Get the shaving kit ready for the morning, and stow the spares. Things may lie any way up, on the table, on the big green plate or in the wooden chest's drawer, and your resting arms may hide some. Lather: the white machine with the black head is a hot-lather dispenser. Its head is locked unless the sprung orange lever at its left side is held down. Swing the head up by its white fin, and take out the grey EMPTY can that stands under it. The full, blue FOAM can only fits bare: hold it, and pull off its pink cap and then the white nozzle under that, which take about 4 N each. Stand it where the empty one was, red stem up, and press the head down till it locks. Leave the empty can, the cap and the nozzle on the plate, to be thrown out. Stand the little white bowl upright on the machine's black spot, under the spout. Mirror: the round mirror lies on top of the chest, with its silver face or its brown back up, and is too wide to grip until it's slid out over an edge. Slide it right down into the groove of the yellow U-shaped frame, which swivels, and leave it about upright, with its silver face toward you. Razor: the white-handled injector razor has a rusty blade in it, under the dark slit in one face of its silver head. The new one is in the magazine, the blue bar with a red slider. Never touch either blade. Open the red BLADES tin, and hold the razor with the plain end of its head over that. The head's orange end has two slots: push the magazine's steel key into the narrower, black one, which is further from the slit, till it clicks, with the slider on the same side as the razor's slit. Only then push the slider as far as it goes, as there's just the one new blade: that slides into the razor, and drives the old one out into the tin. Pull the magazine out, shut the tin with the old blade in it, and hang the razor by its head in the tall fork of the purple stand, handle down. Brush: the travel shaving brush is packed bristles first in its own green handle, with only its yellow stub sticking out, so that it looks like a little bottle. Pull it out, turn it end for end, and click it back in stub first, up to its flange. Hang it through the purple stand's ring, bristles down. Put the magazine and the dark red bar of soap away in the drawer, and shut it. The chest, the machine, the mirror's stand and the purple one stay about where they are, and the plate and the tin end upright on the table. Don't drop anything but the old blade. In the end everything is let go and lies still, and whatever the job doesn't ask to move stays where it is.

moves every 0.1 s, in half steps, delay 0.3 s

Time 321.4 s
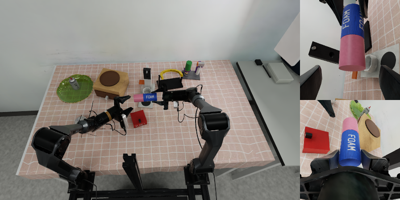C557 R504699384416548526491441580046 L475698371572519567513591460071

L502506502
L502506502
L500506502
L500506502
L502506502
L500506502
L500506502
L500506502
L502506502
L500506502
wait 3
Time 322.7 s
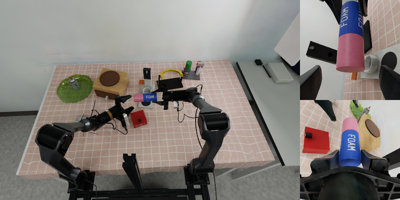C557 R504699384416548526491441580046 L476700372572519567513591460071

L504504504
L506502506
L513502515502498502500
L519504523
L525508529
L525510531500498506500
L523512527
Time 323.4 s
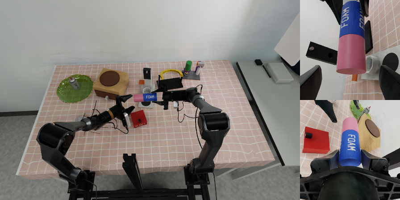C557 R504699384416548526491441580046 L477699374572518567514591461071

L519512523
L515512517
L511512513
L508510508
L504508506
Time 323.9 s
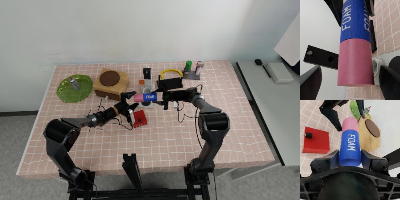C557 R504699384416548526491441580046 L482700379572518567513592462071

L502508504
L500506502
L498508500
L498508500
L498506500500498502463
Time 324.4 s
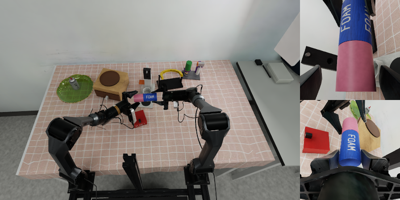C557 R504699384416548526491441580046 L484701381571518567512592462071

L498506500498498502463
L500508500498500502477
L498502500500500500489
L498502500498500500489
L498502500498500500489
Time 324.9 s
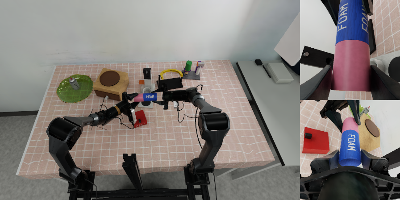C557 R504699384416547526492441580046 L484702381571519568512592462045

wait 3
L496502502
R502500502 L492504502500498502490
R504500504 L490506504498496502490
R508500506502502498490 L484508503
R510500508 L478512505498494502490
R512502511502504498490 L474512507496494502490
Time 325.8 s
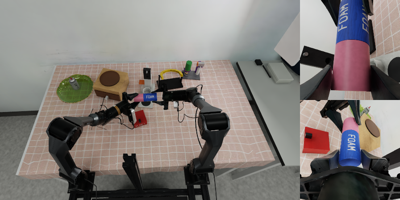C557 R504699384416548526491441580046 L484702380571519567512591461045

R515502513502506498490 L468516508496492504490
R517502515502508496490 L459518512494490504490
R519502517502508496490 L455520512494488504490
R521502517502508496490 L445520513494488504490
R517500515502506498490 L448518507494490502490
R510500510 L454510500
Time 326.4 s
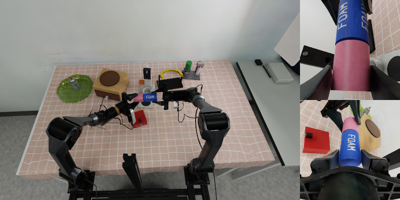C557 R504700384416548526491441580046 L482702381571520567512591461045

R508498508 L456504496
R506498508 L456500494
R506498508 L460494492
R506498508 L472492493
R506498508 L480492493
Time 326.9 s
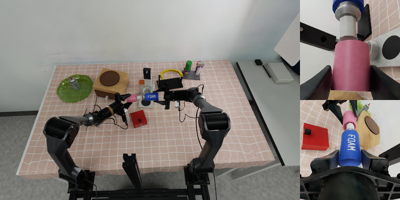C557 R506700385417549527491440580046 L471706382567524571513590458045

R506498508 L490490494
R504498506 L496490494
R504498506 L500490494
R502498506 L500490494
R502498504 L500490494
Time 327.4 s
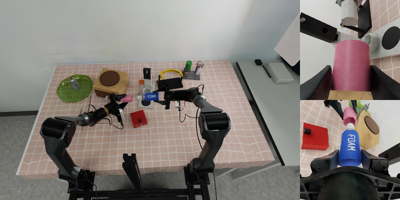C557 R506700385417549528492440580046 L466707382566523571513590458045

R502498504 L500492496
R502498504 L500494496
R502498504 L500496496
R502498504 L500496496
R502498504 L500494496
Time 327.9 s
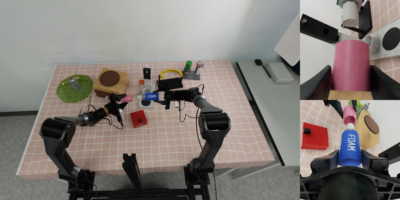C557 R507700386417549528492440580046 L466706382567523571513590458045

L500496496
L500496496
L500496498
L498494498
L498494498
L500494498
L500494498
L500494498
L500494498
L500494498
L500494498
L500496498
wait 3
L492496504498496498490
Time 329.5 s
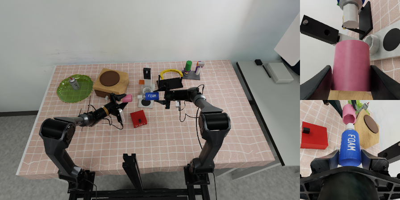C557 R507700386418549529492440580046 L466706382567522571514590459045

L486494509494492496490
L457480528481474481490
L430472545469458468490
L393458559458440450490
L373448566453428436490
L355440559452422420490
L349438549454418410490
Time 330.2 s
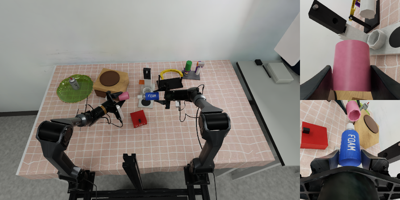C557 R507700386418549529492440580046 L460702385560523577529583453045

L348438531461418400490
L351440517465418396490
L358442501471422390490
L366444490475424387490
L377454482482426385490
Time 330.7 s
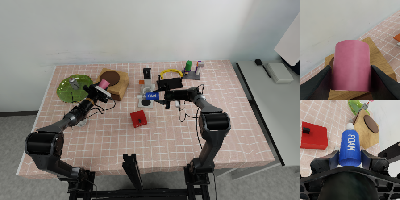C557 R507700386418549529492440580046 L432689395524525594588534468045

L385464480486428385490
L394500493486428385490
L402530507484430385490
L413564522480430385490
L420594532476432383490
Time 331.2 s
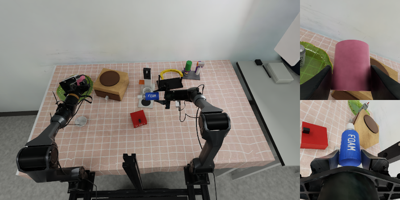C557 R507700386418549529492440580046 L406678393494532594588457521045

L434610535476432383490
L444614535480434383490
L458610536484434383490
L468604537486434383490
L480596537489436387490
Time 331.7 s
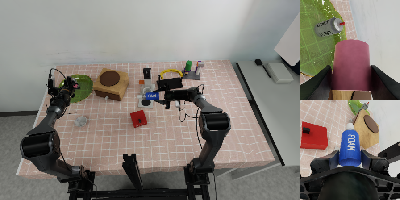C557 R507700386418549529492440580046 L388691398481555581512419557045

L486590537491436387490
L492578540493440394490
L494568542495444400490
L496554538498452410490
L498546536500458420490
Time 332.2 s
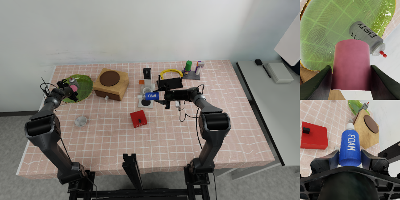C557 R507700386418549529492440580046 L379711405494571570427449546045

L503530528501472440490
L505520522500480456490
L509510512499492474490
L512506507499500484490
L512504505500504492490
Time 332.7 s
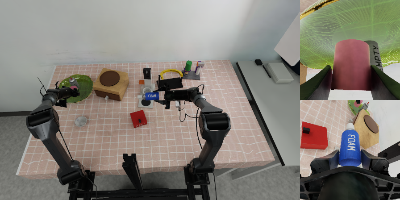C557 R507700386418549529492440580046 L375722411507571570401496515045

L512504505500504494490
L512504505500504494490
L510504502500504496490
L510506502498504496490
L510506502498506496490
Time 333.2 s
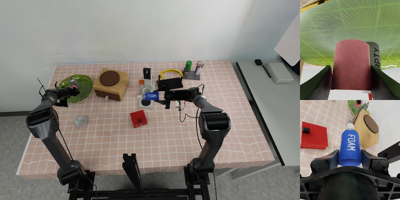C557 R507700386418549529492440580046 L375722412509570571401503511045

L510506502498506496490
L510506502498506496490
L512506501498506498490
L510506500498506498490
L510506500500506498490
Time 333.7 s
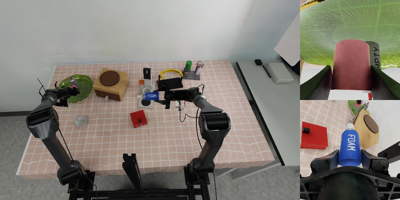C557 R507700386418549529492440580046 L375722412510570571401503510045

L510506500
L512506501498504496490
L510508500498504496490
L510508500498504496490
L510508500498506498490
L510508500498506498490
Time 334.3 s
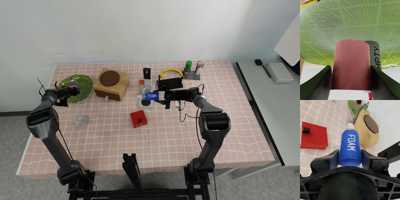C557 R507700386418549529492440580046 L375722412510570571401503511045

L510508500498506498490
L510508500498506498490
L510508500498506498490
L510506500
L506502500
L504500500
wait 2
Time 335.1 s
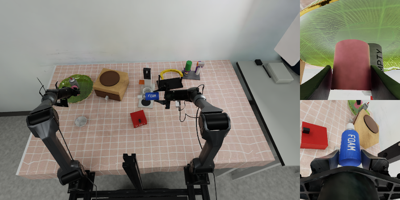C557 R507700386418549529492440580046 L376723412511570570401505512045

R494490506496504504490 L502502502
R487478511494506510490 L502506502
R471446523487514523490 L502514502
R457420530480518537490 L502522502
R455420526478516539490 L502528502
R459430518480510535490 L500532502
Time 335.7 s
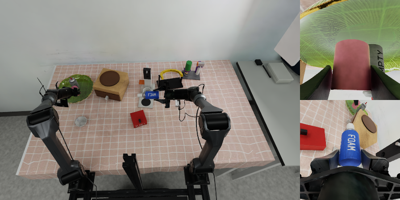C557 R506698388417547531496441581046 L376723412512570570401504513045

R472460505487504521490 L498528500
R482484497491500512490 L496524498
R490498494496496504490 L496516498
R492502494 L498512498
R492502494 L498508498500498498515
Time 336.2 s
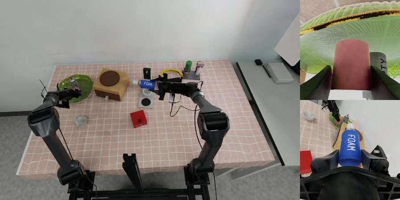C557 R500685393413533536517451585046 L377728413513570570401505514045

R492504492 L498506498498498498515
R492504492 L498506496498498500511
R492506492 L498506498
R492506492 L498506498
R492506492 L496506498
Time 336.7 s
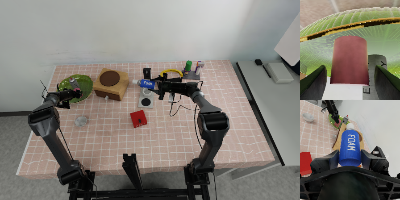C557 R500684394413532536517451585046 L377729413513570570401504514059

R492506492 L496506498
R492506492 L496506498
R492506494 L496506498
R494504496 L496502494
R498502496 L497496488
R498502498 L497482474
L494466464
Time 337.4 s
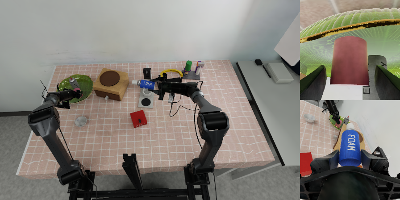C557 R500684393412532535516451586046 L377729413513570570401505514059

L498452462502502500488
L508448462504506500488
L530448467504512502494
L543446472504516504500
L566434469508526508500
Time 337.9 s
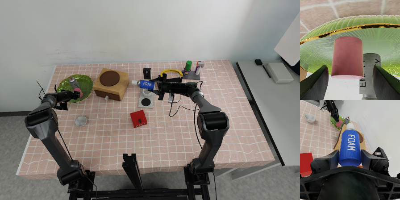C557 R499684393412532534516452586046 L375725408512570570401504514051

L588424466510536510500
L620420466513554515500
L640420469517566519500
L661428480527582525500
L673436490533592530500
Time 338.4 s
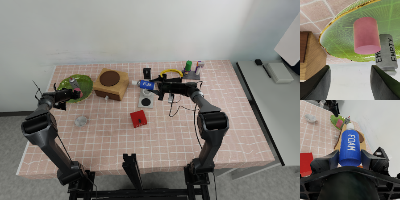C557 R499685393412532534516452586046 L385713402519568571404499527048

L680440495542600532500
L682434495551602530500
L683426489563600527500
L681426481567598523500
L676426468571594517500
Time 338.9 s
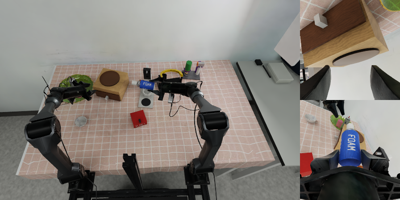C557 R499685393412532534516452586046 L416700401547561564437473573048

L670426460575592516500
L650430455572582509500
L632434452568572505500
L594448460552552501500
L565462471538536498500
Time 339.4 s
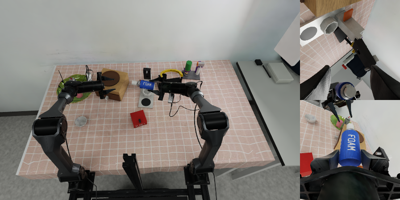C557 R499685393412532534516452586046 L452686397577545546497431572048

L535476484520518497500
L518486491510510496500
L510490494504506496500
L508490496502504496500
L508490496
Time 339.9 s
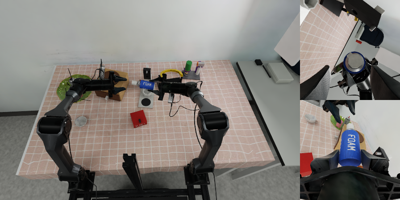C557 R499685393412532534516452586046 L468678391587536533517414548048

L508490496
L508490496
L508490496
L508490496
L506492496
L504494498
L502498498
hold
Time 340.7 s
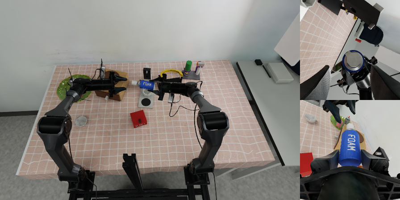C557 R499685393412532534516452586046 L468678391588535532517413547048

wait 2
L506500500
L510502502
L520504507
L529504511502500500500
L533506516
L535508520
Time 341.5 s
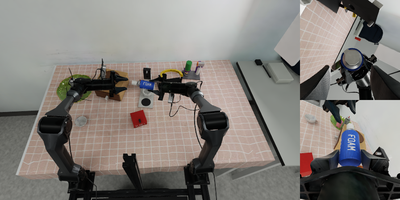C557 R499685393412532534516452586046 L470677390589534531517413546048

L529510519
L525510519
L517508515
L513506515
L506502510
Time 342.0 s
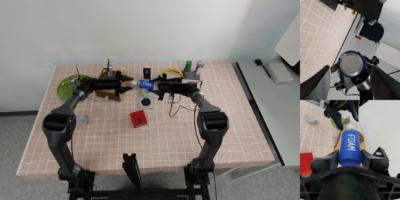C557 R499685393412532534516452586046 L477679392589533530517413545048

L502500510
L498500508
L498500508
L498502508500498500462
L498502508500498500462
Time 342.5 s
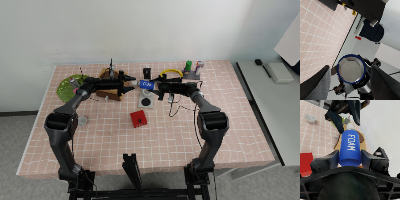C557 R499685393412532534516452586046 L480680393589533530517413545048

L498502506500498500476
L498500506500498500488
L498500506502498500488
L498500506502498500488
L498500506
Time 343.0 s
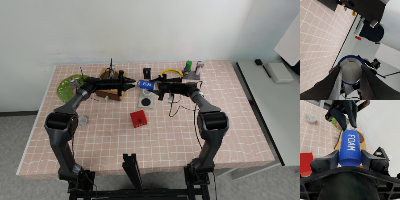C557 R499685393412532534516452586046 L480680393589533530517413545022

L496500504
L496500504
L496500504
R502500500 L494500506
R504500500500502500490 L492500508
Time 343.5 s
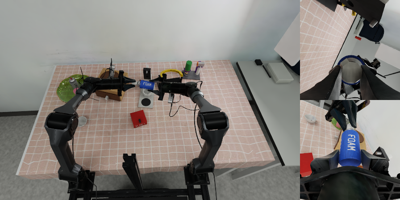C557 R499685393412532534516452586046 L480680394589533530517412545022

R506504502 L485500511500494500490
R510506504498504498490 L479498513500494500490
R512506507 L475498517500492502490
R516508509498506498490 L469498521500490502490
R519510511500506496490 L463498524502490502490
R521512511500508496490 L457498528502488502490
R525514513498508496490 L451496530502486504490
R521514511498508496490 L457498524502488504490
R518514509498506496490 L463498516502492504490
R516512509498506496490 L465496510
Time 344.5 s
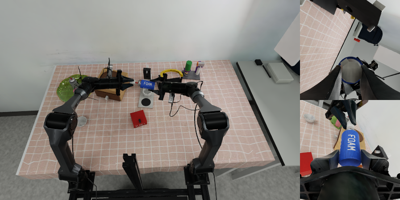C557 R500685393412533535517452586046 L476680396588533533516412545022

R514512507498506496490 L470496507
R514512507498506496490 L474494503
R512510507498506498490 L484496499
R512510507 L492496498
R512510507 L496496496
